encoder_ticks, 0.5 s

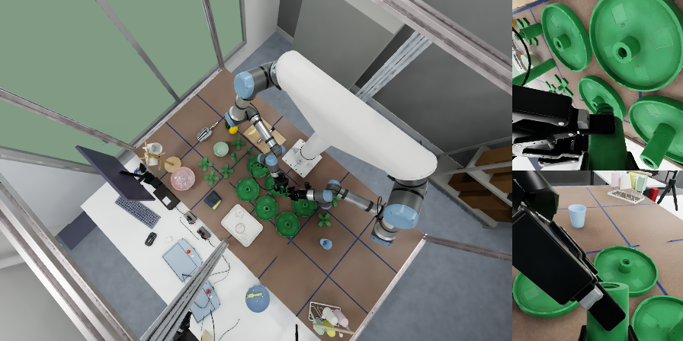R joints 19 -59 98 -38 94 9, 361 56 181, 26 70 -66, 95 -30 6, 43. L joints -14 -103 -108 -156 -72 106, 366 80 205, 52 -68 -52, 26 71 -66, 41. Camera 554 -51 1503, -13 -12 -98, -67 74 0
2266,1377,3165,1613,3112,2151,43,1884,871,818,275,1230,3255,41

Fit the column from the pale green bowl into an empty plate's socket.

2263,1346,3218,1594,3119,2142,22,1855,929,795,297,1157,3323,0
